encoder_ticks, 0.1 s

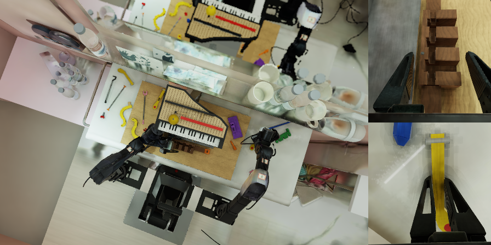R joints 0 129 -107 51 -12 37, 457 -360 19, 27 -22 -94, -61 -79 1, 13. L joints -28 98 -54 2 -43 40, 274 60 117, 11 -85 -51, -99 -11 -3, 59. Camera 329 46 1296, 6 2 -100, 36 -93 0
2043,3520,829,2626,1914,2471,13,1725,3158,1429,2067,1564,2502,59

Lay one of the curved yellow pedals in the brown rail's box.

2056,3501,788,2687,1902,2474,0,1764,3086,1466,2078,1597,2485,59
